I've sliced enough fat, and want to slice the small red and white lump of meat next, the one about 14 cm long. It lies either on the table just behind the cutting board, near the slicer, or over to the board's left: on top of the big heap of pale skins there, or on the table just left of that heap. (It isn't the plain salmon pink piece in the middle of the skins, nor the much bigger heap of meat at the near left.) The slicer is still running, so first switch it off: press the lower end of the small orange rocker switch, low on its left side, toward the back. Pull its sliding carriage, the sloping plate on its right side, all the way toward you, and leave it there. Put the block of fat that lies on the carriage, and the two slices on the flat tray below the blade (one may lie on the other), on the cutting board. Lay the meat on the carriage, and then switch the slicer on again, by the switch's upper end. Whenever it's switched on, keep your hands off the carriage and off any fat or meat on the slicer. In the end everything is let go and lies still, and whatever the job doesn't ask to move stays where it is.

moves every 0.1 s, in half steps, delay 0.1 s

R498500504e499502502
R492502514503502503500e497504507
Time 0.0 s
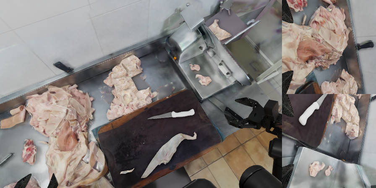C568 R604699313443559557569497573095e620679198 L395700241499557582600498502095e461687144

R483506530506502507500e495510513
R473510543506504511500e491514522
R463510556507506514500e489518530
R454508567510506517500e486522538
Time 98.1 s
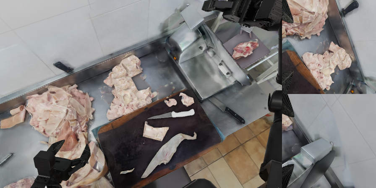C568 R567624384473570566593537498094e619626291 L433683271513562578599499484095e414619141

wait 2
R496506500e500502500
R484526506496502500500e495506502
R472556514490506498500e487508505
R457590519484508497500e478512510
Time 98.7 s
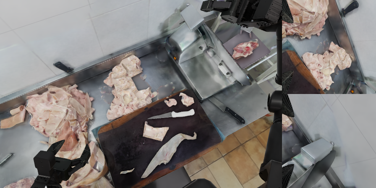C568 R565627385474571566593538496094e618626292 L433683271513562578599499484095e414619141

R448616519480512496500e471518512
R446638520480514491500e466520514
R444656520479514487500e461522514
R449668518482518486500e457524514
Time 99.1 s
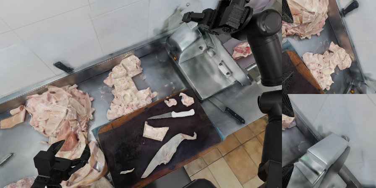C568 R555650390483580558593533482094e612630294 L433683271513562578599499484095e414619141

R457670514487518484500e456528512
R468674508493518480500e455532509
R480674507499516476500e454534506
R488664503505512474500e455532505
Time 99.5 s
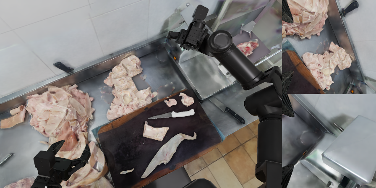C568 R548684394500584554592521466094e604636296 L433683271513562578599499484095e414619141

R497646501511510474500e456532501
R504626502517504475500e459532500
R506606502520500474500e462530497
R507586503522496474500e462528497
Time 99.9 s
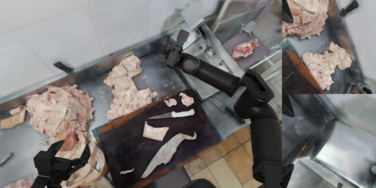C568 R548713396520574564592508461094e595643296 L433683271513562578599499484095e414619141

R498566504524492480500e467524495
R498550504523490482500e474522495
R495536502520488483500e476518494
R493524501518488488500e482514497
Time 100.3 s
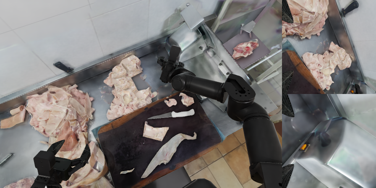C568 R548723398525559577595502468094e589647295 L433683271513562578599499484095e414619141

R494516499513490490500e488510497
R496508500507494494500e492508499
R496502500e496504498
hold
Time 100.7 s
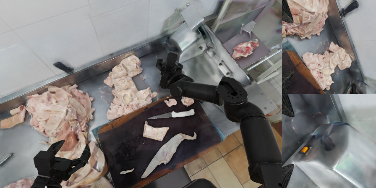C568 R547725398523554581596501472094e587649295 L433683271513562578599499484095e414619141

hold
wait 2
R503502503501502498460
R507502505501504498460
R505502504500504500460
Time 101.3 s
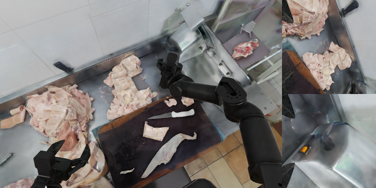C568 R548725398524553581596500471076e587649295 L433683271513562578599499484095e414619141

R505504504500504500460
R505502504500506500460
R504502506499506502460
R502500505499504502464
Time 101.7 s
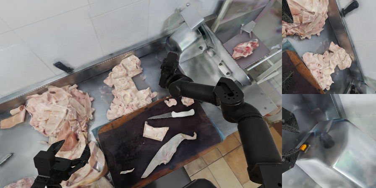C568 R549726399527553580595500468029e585650294 L433683271513562578599499484095e414619141

R503500503500504500478
R503502503500504500492
R502502505
R504502506499504502500
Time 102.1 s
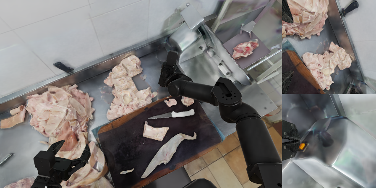C568 R550726400529553580594500466000e583650294 L433683271513562578599499484095e414619141

R504502506499506502500
R502502505
R501502503500502500500
R503502503
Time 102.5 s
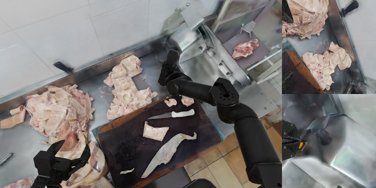C568 R551726401531553579593500463000e581651294 L433683271513562578599499484095e414619141

R503500503
R505500504
R505500504
R508500508
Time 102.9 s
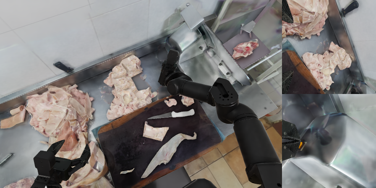C568 R552726402531553579593500463000e581651294 L433683271513562578599499484095e414619141

R508500508
R508498506
R510498507
R512498507
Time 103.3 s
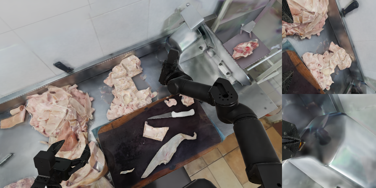C568 R552727403531553579593500464000e581651294 L433683271513562578599499484095e414619141

R516498509
R516498509
R517498507
R500500500500500500500
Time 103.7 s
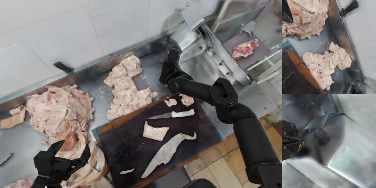C568 R552727404530553579593501465000e581650294 L433683271513562578599499484095e414619141

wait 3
R482472471500502500540
R460444442500504500540
R452426434499500502540
R465420433500500500540
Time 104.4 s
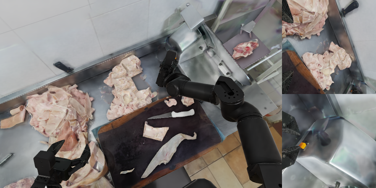C568 R547720395532553578593500462031e585648295 L433683271513562578599499484095e414619141

R484448465502500501540
R494482493501498503540
R504498502500500500532
R502498501500500500519
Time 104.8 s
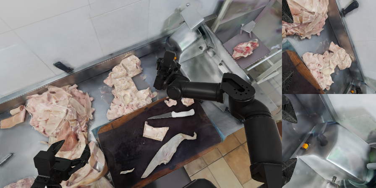C568 R544712389532553578593500462080e590643297 L433683271513562578599499484095e414619141

R499498502500500500508
hold
hold
hold
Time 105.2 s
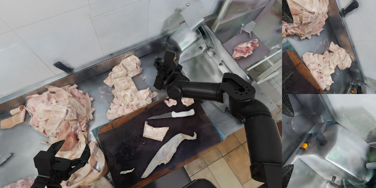C568 R544712389532553578592500462094e590643297 L433683271513562578599499484095e414619141

hold
hold
hold
hold
